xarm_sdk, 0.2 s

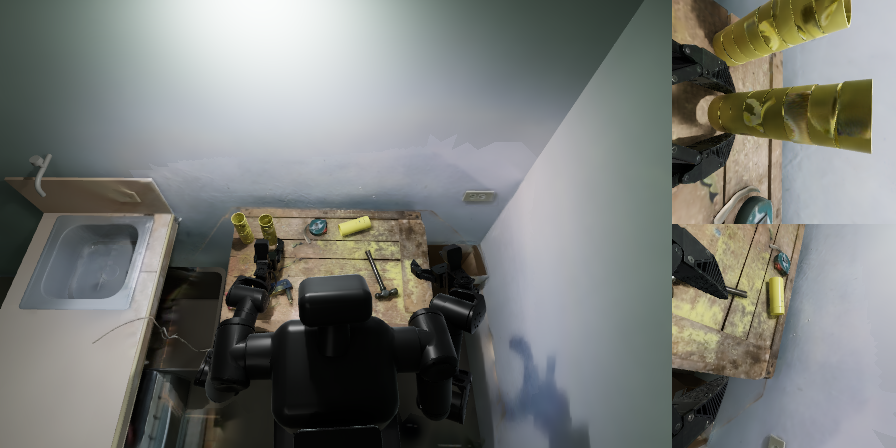R 368 -331 195, 77 23 -59, 26 -96 -3, 95. L 541 229 24, 88 -2 -47, -3 -100 -2, 50. Camera -161 2 1396, 48 -2 -87, -5 -100 0
right.set_servo_cartesian([368.3, -330.8, 194.8, -177.2, -53.5, 12.9])
right.set_gripper_position(850)
left.set_servo_cartesian([540.6, 228.7, 24.4, -177.9, -62.2, -3.8])
left.set_gripper_position(453)

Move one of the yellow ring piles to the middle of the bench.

left.set_servo_cartesian([526.0, 200.8, 24.4, -177.9, -62.2, -7.3])
left.set_gripper_position(417)
